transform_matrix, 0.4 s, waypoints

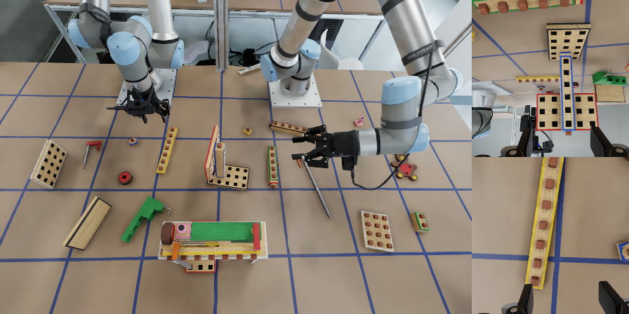R 321 -248 133, 0 0 -100, 8 -100 0, 66. L 503 241 229, -16 -89 -43, 99 -17 -1, 59. Camera 869 24 809, -50 5 -87, 2 100 4
right matrix: 0.997 0.082 -0.001 0.321 0.082 -0.997 -0.004 -0.248 -0.001 0.004 -1.000 0.133; gripper: 0.066
left matrix: 0.065 0.985 -0.158 0.503 0.427 -0.170 -0.888 0.241 -0.902 -0.010 -0.431 0.229; gripper: 0.059

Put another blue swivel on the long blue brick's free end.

right matrix: 0.951 0.309 0.002 0.335 0.309 -0.951 -0.007 -0.359 -0.001 0.007 -1.000 0.117
left matrix: 0.064 0.985 -0.158 0.503 0.427 -0.170 -0.888 0.241 -0.902 -0.010 -0.432 0.229; gripper: 0.058
